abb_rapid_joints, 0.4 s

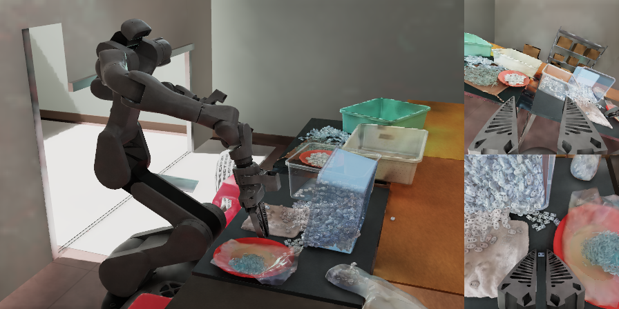R joints 21 -55 -112 -81 132 -45 -37, 602 -312 18, 28 -1 -96, -2 -100 0, 21. L joints 141 -17 -9 -167 -18 31 -12, 359 247 179, 94 -3 -35, 10 -94 33, 119. Camera 1012 -1729 827, -32 88 -34, 94 34 0
T_ROB_R: MoveAbsJ [21.4,-54.6,-111.9,-81.0,131.9,-45.0,-36.5], vmax, fine, tool0;
T_ROB_R: g_MoveTo 21.5;
T_ROB_L: MoveAbsJ [140.6,-17.2,-9.1,-166.9,-17.8,30.8,-12.1], vmax, fine, tool0;
T_ROB_L: g_MoveTo 118.8;

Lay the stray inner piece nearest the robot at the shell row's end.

T_ROB_R: MoveAbsJ [21.5,-54.0,-112.1,-80.2,131.6,-45.4,-35.8], vmax, fine, tool0;
T_ROB_R: g_MoveTo 17.2;
